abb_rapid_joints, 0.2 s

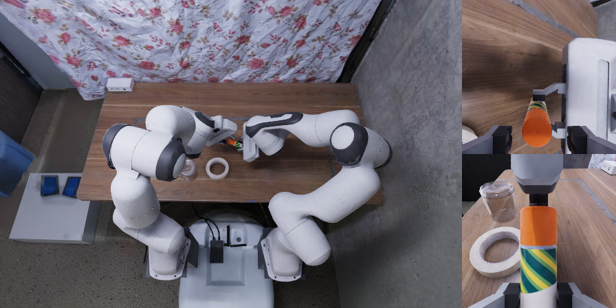R joints -58 42 68 -146 28 165 -70, 438 -62 107, 0 71 -70, 100 0 0, 26. L joints -27 10 5 -139 -78 137 89, 438 -7 160, -1 -71 -71, 0 -71 71, 45. Camera -198 -36 1257, 46 1 -89, 1 -100 -1
T_ROB_R: MoveAbsJ [-58.5,41.9,68.1,-146.1,28.1,165.3,-69.9], vmax, fine, tool0;
T_ROB_R: g_MoveTo 26.0;
T_ROB_L: MoveAbsJ [-26.8,9.9,4.9,-138.8,-78.0,136.9,88.9], vmax, fine, tool0;
T_ROB_L: g_MoveTo 45.4;

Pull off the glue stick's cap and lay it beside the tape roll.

T_ROB_R: g_MoveTo 15.4;
T_ROB_L: MoveAbsJ [-27.3,11.7,4.2,-137.8,-79.8,137.8,89.9], vmax, fine, tool0;
T_ROB_L: g_MoveTo 44.9;
